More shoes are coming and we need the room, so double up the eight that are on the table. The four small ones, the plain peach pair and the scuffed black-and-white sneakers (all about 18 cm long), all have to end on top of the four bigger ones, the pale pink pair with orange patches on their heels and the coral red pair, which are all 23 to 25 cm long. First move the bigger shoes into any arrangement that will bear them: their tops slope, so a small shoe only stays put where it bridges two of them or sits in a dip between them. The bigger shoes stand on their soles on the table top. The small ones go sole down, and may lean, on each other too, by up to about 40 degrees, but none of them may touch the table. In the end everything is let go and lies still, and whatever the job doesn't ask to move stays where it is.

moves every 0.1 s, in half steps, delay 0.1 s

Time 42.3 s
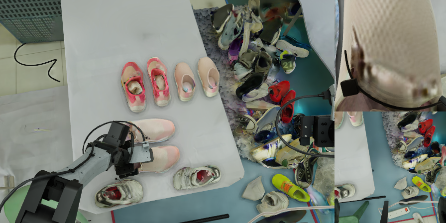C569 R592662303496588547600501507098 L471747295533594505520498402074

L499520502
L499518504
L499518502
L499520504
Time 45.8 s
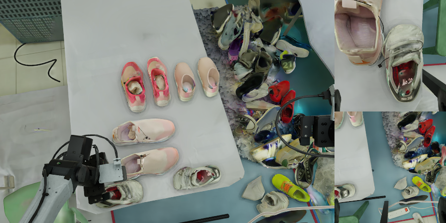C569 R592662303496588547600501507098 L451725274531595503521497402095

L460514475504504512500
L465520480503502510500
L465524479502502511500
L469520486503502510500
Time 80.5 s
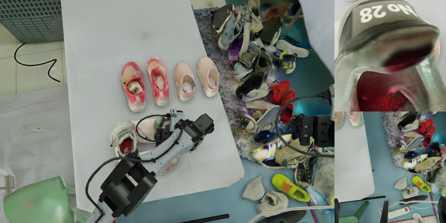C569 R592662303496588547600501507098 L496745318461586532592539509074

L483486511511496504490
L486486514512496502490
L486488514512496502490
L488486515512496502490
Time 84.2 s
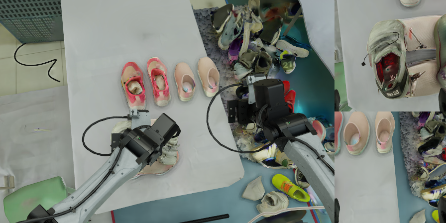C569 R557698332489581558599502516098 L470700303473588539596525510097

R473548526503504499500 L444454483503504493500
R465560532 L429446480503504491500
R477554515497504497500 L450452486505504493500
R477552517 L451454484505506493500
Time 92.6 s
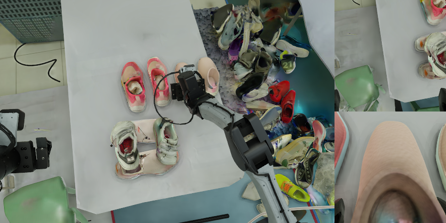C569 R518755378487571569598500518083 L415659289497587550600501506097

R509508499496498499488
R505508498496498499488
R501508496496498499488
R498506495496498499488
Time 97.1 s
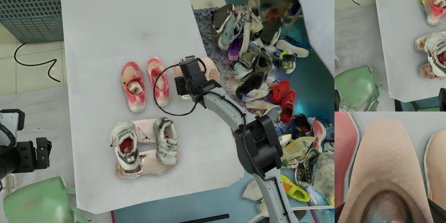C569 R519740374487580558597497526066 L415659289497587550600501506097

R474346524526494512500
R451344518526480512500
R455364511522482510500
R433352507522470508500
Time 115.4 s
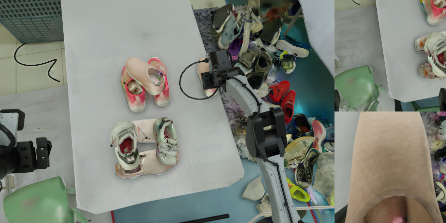C569 R545756383491590543598500520057 L415659289497587550600501506097

R494494504
R494494504
R494494504
R494494504
R494494504
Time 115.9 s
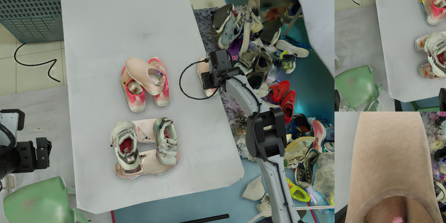C569 R545756383491590543598500520057 L415659289497587550600501506097

R495494502
R495494502
R496494500
R497494501
R497494501
R497494501
R497494501
R496494500
R497494501
R497494501
R496494500
R497494501
R497494501
R497494501
R497494501
R497494501
R497496501
R497494501
R497494501
R497446501507498503490
R497398503514498503490
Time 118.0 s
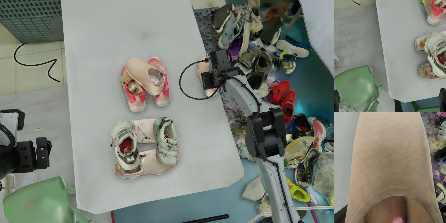C569 R545756383491590543598500520057 L415659289497587550600501506097

R497354503519498505490
R495358509519500505490
R492324516527500508490
R493312512527500508490
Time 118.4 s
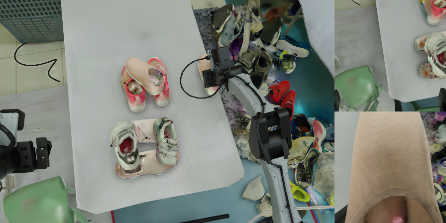C569 R545745383490588547598500521057 L415659289497587550600501506097

R496350505521500506490
R497342503523500507490
R493334495521500506490
R490314488523500507490
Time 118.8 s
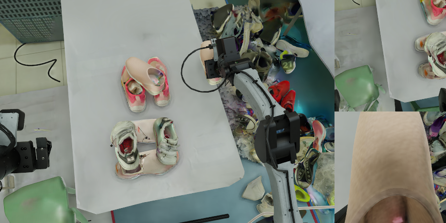C569 R545729384488584553598501521057 L415659289497587550600501506097

R489338496522500508490
R474326484526502510490
R474360484522500508490
R460350464521502508490
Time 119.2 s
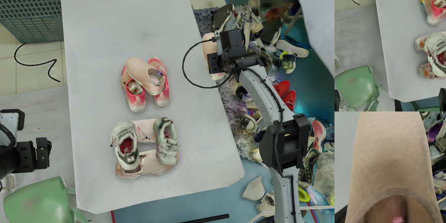C569 R544715383487582556598501521057 L415659289497587550600501506097

R452372446515504506490
R449390432511506504490
R446402427511508504490
R467422445509510503490
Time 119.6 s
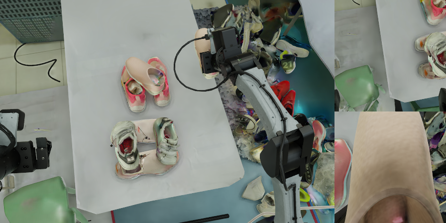C569 R533703374484579559597501524057 L415659289497587550600501506097

R472434445507512503490
R470444438506512502490
R465446427504512501490
R469440441507510503490
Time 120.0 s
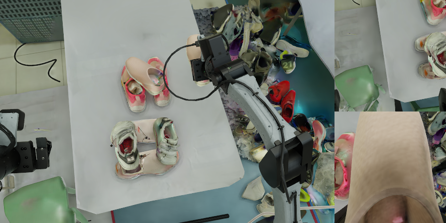C569 R526702366487581557598500522057 L415659289497587550600501506097

R467436441509510505490
R468440437507512505490
R466444430506514502490
R472444443507512503490
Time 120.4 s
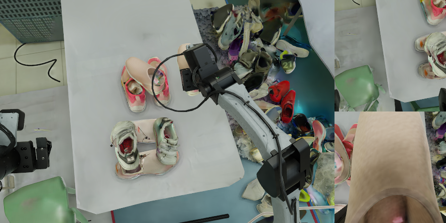C569 R518701356488582555598500521057 L415659289497587550600501506097

R470446442509512505490
R472446438507512505490
R468446431506514502490
R473444445509512505490
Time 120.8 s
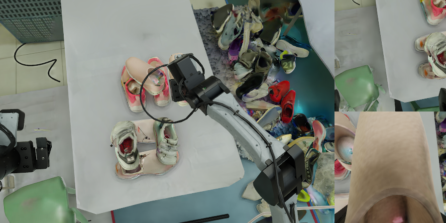C569 R511701346490584553598499520057 L415659289497587550600501506097

R471442446511512506490
R472440445511514506490
R470440438509516505490
R471436451512512509490
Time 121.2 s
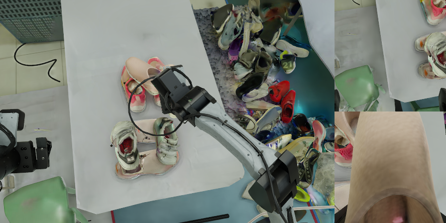C569 R504702336493586550598497519057 L415659289497587550600501506097

R466434455512512509490
R464436453512514509490
R458442448512516509490
R466458460511512506490
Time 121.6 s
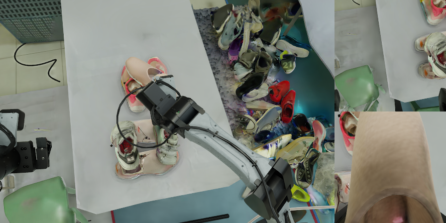C569 R496698327492586551598499518057 L415659289497587550600501506097

R468482460507512503490
R469504458503514499490
R464520453501516496490
R469514463503512499490
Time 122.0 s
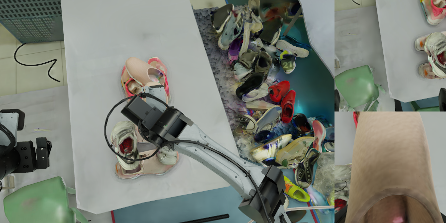C569 R489699318494587549599498516057 L415659289497587550600501506097

R473524471504512500490
R481534478503514497490
R482548478504514495490
R487540484504512495490
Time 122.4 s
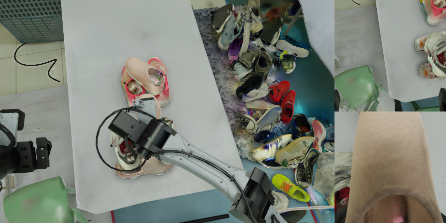C569 R484707313497588547599497514057 L415659289497587550600501506097

R493536489504510495490
R501532498506508496490
R506534502506508496490
R509536499505508493490
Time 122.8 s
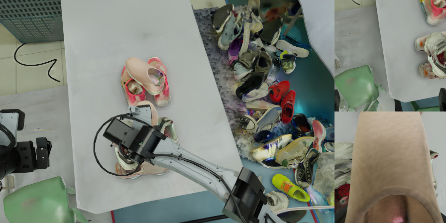C569 R482712311498589545599496513057 L415659289497587550600501506097

R509534499505506493490
R509528499505506493490
R509524499505506493490
R507522498505506493490
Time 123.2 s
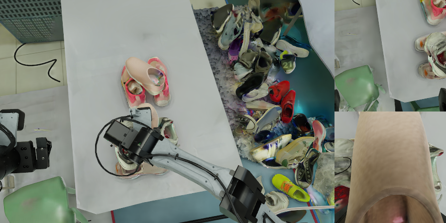C569 R482717311500590544599495512057 L415659289497587550600501506097

R507522498504506495490
R507522498506504496490
R507514498506504496490
R510508497506504496490
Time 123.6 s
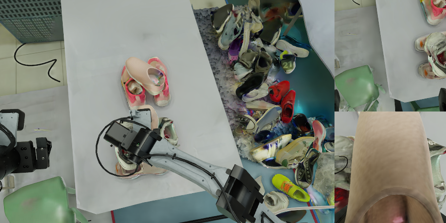C569 R482720311500590544599494511057 L415659289497587550600501506097

R509502499506504496490
R509502499506504496490
R509502499506504496490
R507502498506504496490
R507502498506504496490
R507502498506504496490
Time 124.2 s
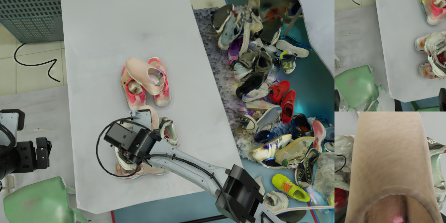C569 R482720310501590544599494511057 L415659289497587550600501506097

R508502501506504496490
R508502501506504496490
R508502501504504495490
R508502501504502495490
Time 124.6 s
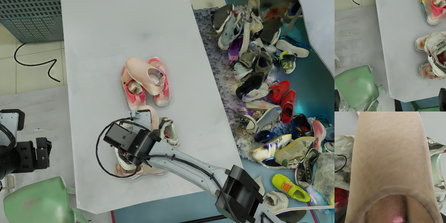C569 R482720310501590545599494510057 L415659289497587550600501506097

R508502501503502497490
R508498501505502498490
R508498501505502498490
R506496500505502498490
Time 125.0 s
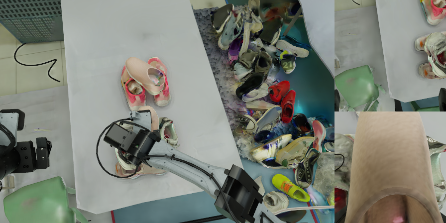C569 R482721310502590544599493510057 L415659289497587550600501506097

R506492502505502498490
R506492502505502498490
R504492501505502498490
R504492501504502500490
R504492501506502500490
R504492501505502498490
R506492502505502498490
R506492502505502498490
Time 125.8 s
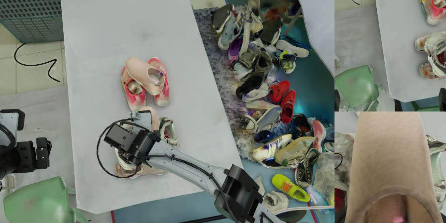C569 R482722310502590544599493510057 L415659289497587550600501506097

R506492502505502498490
R506492502505502498490
R504492501505502498490
R506492502505502498490
R504492501
R504492501
R503496497
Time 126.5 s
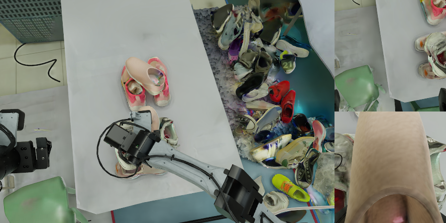C569 R482722310502589545599492510057 L415659289497587550600501506097

R502502494
R502504494
R503508493
R502512494
R503510497
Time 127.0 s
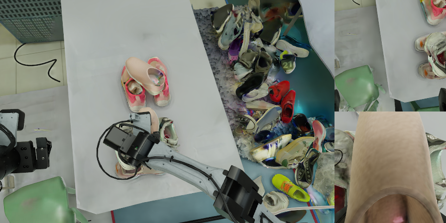C569 R482723309502590545599492511057 L415659289497587550600501506097

R504510500
R504512501
R506512502
R506514500
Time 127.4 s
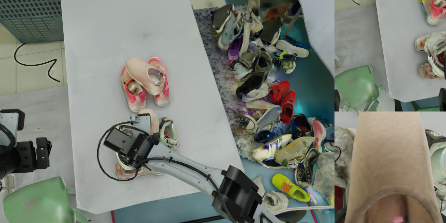C569 R482725309502589545599492511057 L415659289497587550600501506097

R506516502
R506512502
R506512502
R506518500
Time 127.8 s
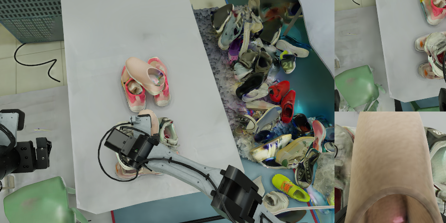C569 R482726309502589545599493511056 L415659289497587550600501506097

R506518500
R506518500
R506520502
R506520500
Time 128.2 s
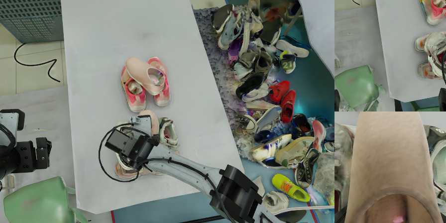C569 R482728309501589545599493510056 L415659289497587550600501506097

R506516500
R506510500
R506506500
R506506500
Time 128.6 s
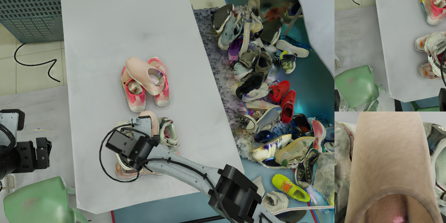C569 R482730309502589545599492511056 L415659289497587550600501506097

R506506500
R506504502
R504504501
R506504502
R504504501
R504504501
R504504501
R504504501
R506504502
R504504501
R504504501
R504504501
R504504501
R504504501
R506504502
R504504500
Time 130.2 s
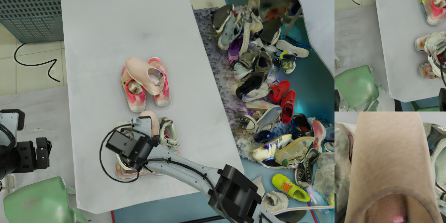C569 R482730309503589546599492510056 L415659289497587550600501506097

R504502500
hold
hold
hold
hold
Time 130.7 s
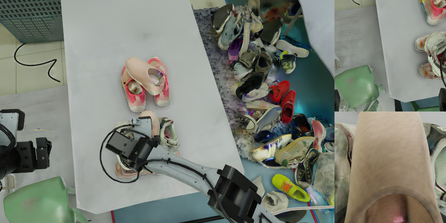C569 R482730309503589546599492510056 L415659289497587550600501506097

hold
hold
R502500501499500502517
R502500501499500502517
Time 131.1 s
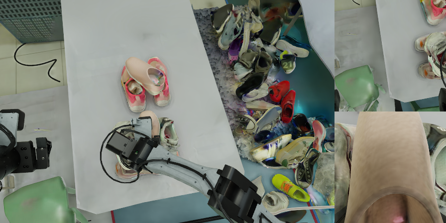C569 R483731309503588547599491510061 L415659289497587550600501506097

R501498498499500502511
R498494499
R500494500
R498494499
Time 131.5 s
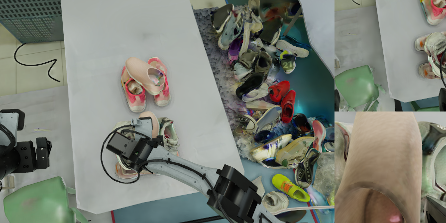C569 R483731309504588547599491509072 L415659289497587550600501506097

R498452478
R497410456
R501370447
R493332457505500515500
R487354482509502521500
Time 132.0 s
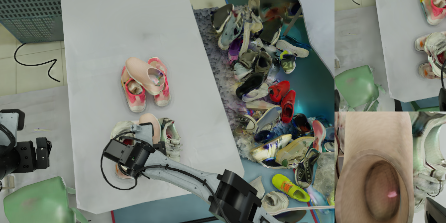C569 R486723300511590543598483511072 L415659289497587550600501506097

R513384500509502522500
R545418504505502515500
R570430501501500509500
R554440505501500509500
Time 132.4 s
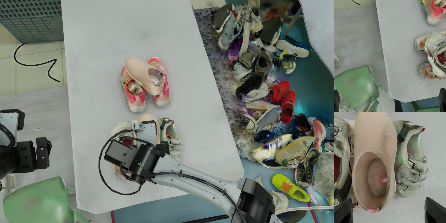C569 R491711299506589546599489509072 L415659289497587550600501506097

R557440508501498509506
R563444504499496508506
R576440503500496506500
R554444503499496508500
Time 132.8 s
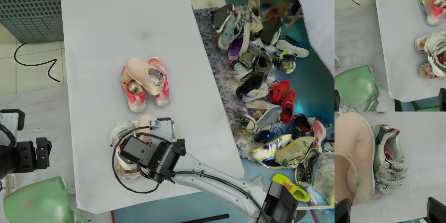C569 R502705300506588547599489506077 L415659289497587550600501506097

R552446502498494510500
R560452499497494507500
R575450498497494507500
R554452499498494510500
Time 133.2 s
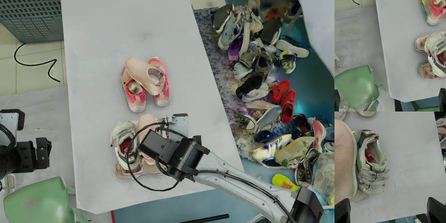C569 R513699301506588547599490505077 L415659289497587550600501506097

R553452496498492510506
R559456496497492509506
R572454495495492509500
R553458496497492509500
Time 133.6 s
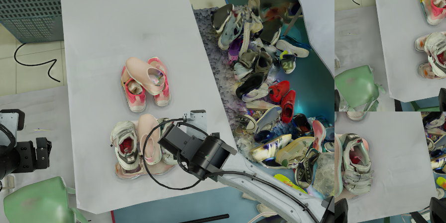C569 R523694302505588548600492505082 L415659289497587550600501506097

R552460492497490507500
R562464489496490505500
R576460492496492505500
R557462491495492507500
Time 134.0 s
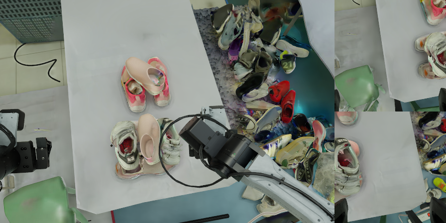C569 R534688303504587548600494504082 L415659289497587550600501506097

R555464489495490507506
R560466488493488506506
R573462489494490504500
R552466487498488506500
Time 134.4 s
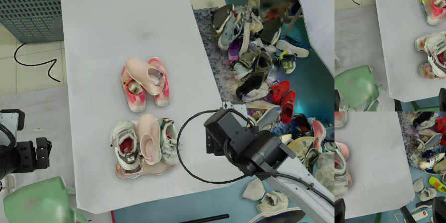C569 R545683303503588548600495503087 L415659289497587550600501506097

R550468487497488507500
R558468487495488507500
R571462488495488507500
R545466487497486507500
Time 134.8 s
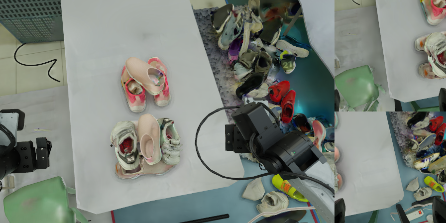C569 R557679304504588547600495501087 L415659289497587550600501506097

R543464488499484508506
R548458490499486508506
R563448491501488509500
R539448493505486510500
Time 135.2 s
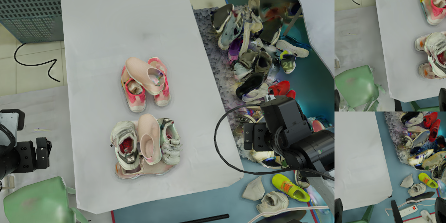C569 R567677303504589544600495501092 L415659289497587550600501506097

R537448492507482511500
R545448493505482510500
R554444492505484510500
R534448494507482511500
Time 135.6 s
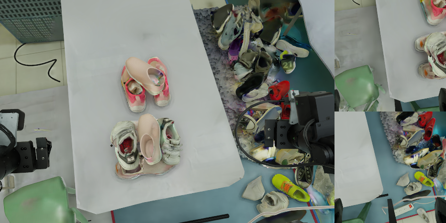C569 R580672303504590544600496499092 L415659289497587550600501506097

R523454496507482511506
R518458496507482509506
R518462498507484509500
R511468498505484508500
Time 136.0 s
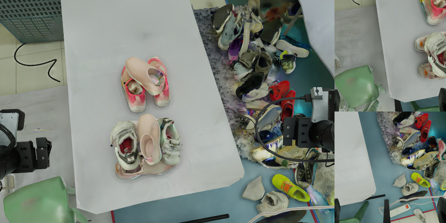C569 R588667303502589545600497501097 L415659289497587550600501506097

R506472500504484508500
R501474503504486508500
R499476502505486508500
R500478500505488508500
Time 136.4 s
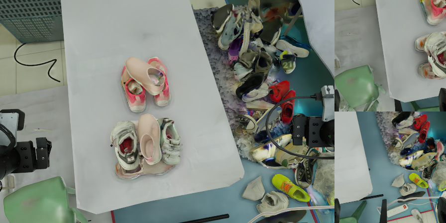C569 R591665303501589545600497502097 L415659289497587550600501506097

R500478500505488508500
R499476502504488508500
R495478502504490508500
R489482502505490508500
